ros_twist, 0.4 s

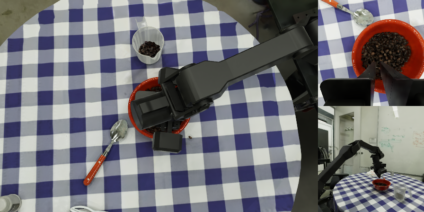R 521 7 97, 23 -10 -97, -40 -91 0, 6. Camera 580 165 903, -7 -22 -97, -95 32 0

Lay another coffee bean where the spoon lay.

twist: {linear: {x: -0.108, y: 0.191, z: -0.066}, angular: {x: 0.02, y: 0.01, z: -0.01}}
gripper: {position: 0.001}
